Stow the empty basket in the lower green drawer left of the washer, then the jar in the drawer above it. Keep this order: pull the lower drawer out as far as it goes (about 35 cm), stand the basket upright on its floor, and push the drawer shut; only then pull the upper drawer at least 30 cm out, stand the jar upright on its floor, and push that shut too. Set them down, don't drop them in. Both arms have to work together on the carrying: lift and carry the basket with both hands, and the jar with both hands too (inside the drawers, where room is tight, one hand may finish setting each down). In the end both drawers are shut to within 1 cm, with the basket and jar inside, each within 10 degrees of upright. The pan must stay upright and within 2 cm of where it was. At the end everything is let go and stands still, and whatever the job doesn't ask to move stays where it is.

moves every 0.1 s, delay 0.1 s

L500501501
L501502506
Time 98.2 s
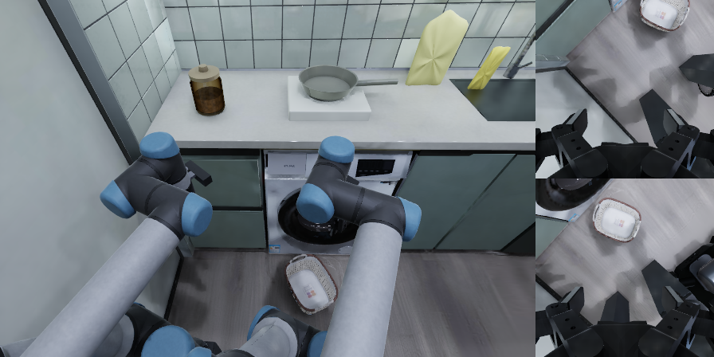C547 R534672362498600500572501430085 L439669367503600502573499432085

L503505512501499499500
L505509521503498499500
L507513530504496499500
L509518539505495498500
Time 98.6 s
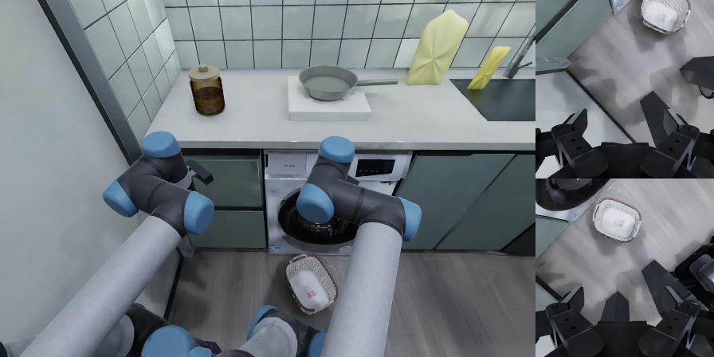C547 R534672362498600500572501430085 L440670369503600503573500432085

L509523547506494498500
L510528555506493498500
L509533561507493497500
L509539567508492497500
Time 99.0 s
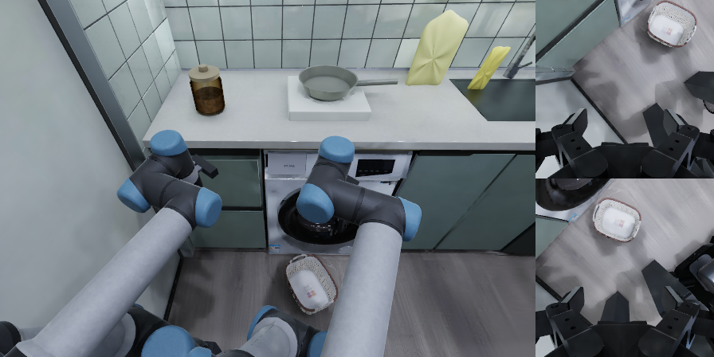C547 R534672362498600500572501430085 L443674380505599509576501436085

L507544571509491497500
L505549574510490496500
L502554576511489496500
L499559576511489496500
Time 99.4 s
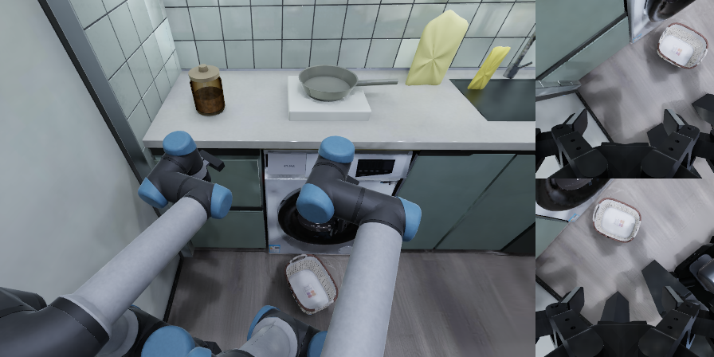C547 R534672362498600500572501430085 L446683397508598517581504441085

L496563575512489496500
L492567573512488496500
L488570569513488495500
L484573565513487495500
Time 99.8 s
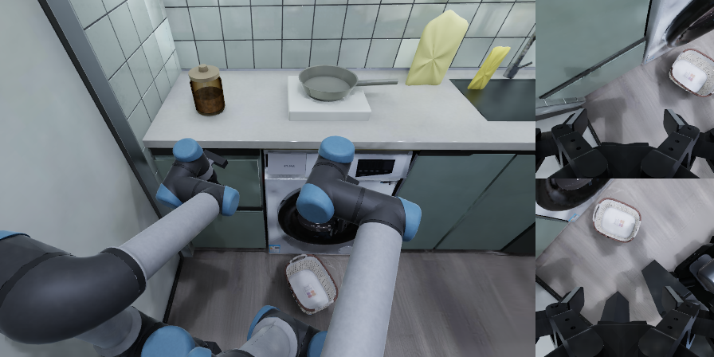C547 R534672362498600500572501430085 L446697416510596528586506449085

L480576559513487495500
L476577553513487495500
L473578547513487495500
L470578540514487495500
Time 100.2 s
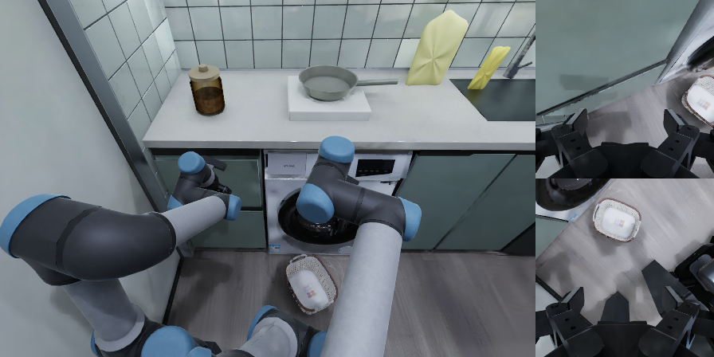C547 R534672362498600500572501430085 L443714432511591539591507459085

L467577532514487495500
L465575524514488495500
L464573516513488495500
L463570509513488495500
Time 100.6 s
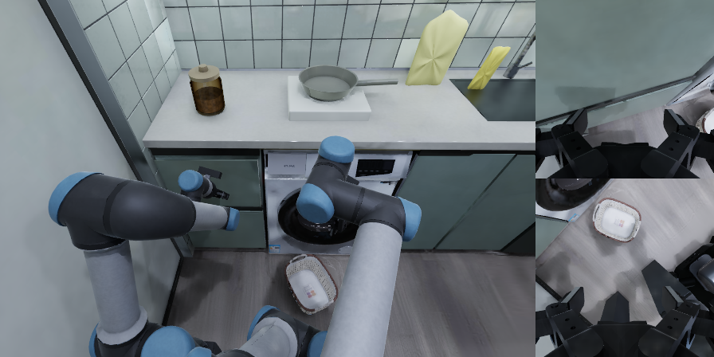C547 R534672362498600500572501430085 L437732442510585551595506470085

L463567502513488495500
L463563496512489496500
L463559491512489496500
L464554486511490496500
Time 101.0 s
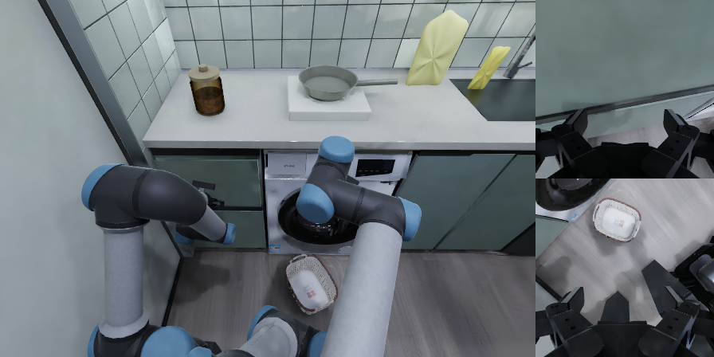C547 R534672362498600500572501430085 L428747445509578562598505480085

L466549482511490496500
L468545479510491497500
L471540477509492497500
L473535477508493497500
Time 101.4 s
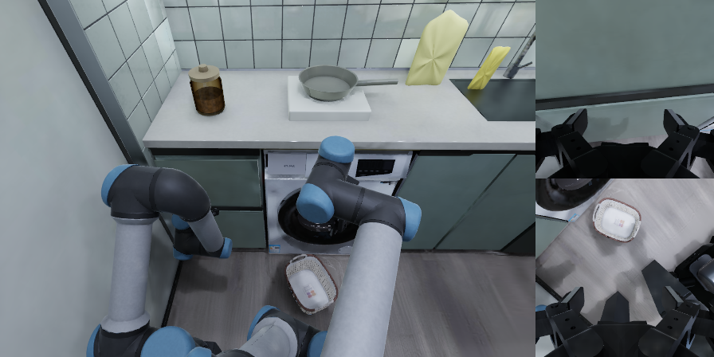C547 R534672362498600500572501430085 L420759442506572570599503488085

L476530477507494497500
L479526478506494498500
L483521480505495498500
L486517483504496499500
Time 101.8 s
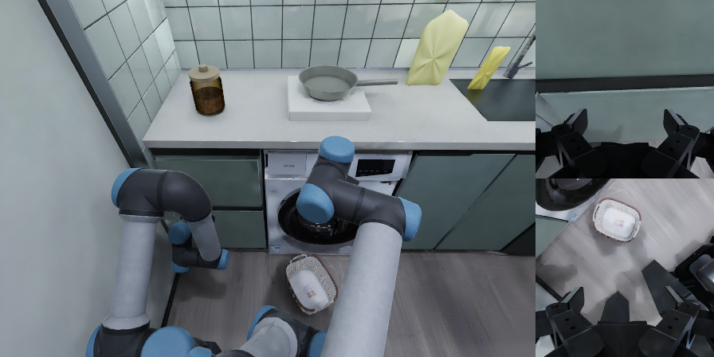C547 R534672362498600500572501430085 L414766438504567575600501493085

L490513487503497499500
L493509490
L496506493
L497504495
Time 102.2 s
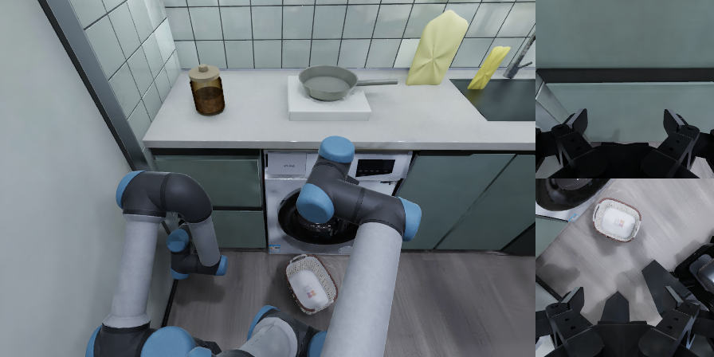C547 R534672362498600500572501430085 L412769435503564577600500496085

L498504496
L498503496
L498503496
L499502497
